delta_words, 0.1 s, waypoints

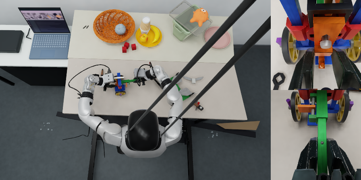R 3 968 376, -75 65 -11, -14 0 99, 11. L -116 984 361, 74 67 10, 12 2 -99, 22. Camera 1046, 1 95 31, 100 -1 0

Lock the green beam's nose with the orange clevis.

R left 1 up 1 tipaway 0 close 11 L left 4 up 1 near 1 tipnear 1 ccw 1 tipleft 1 close 22
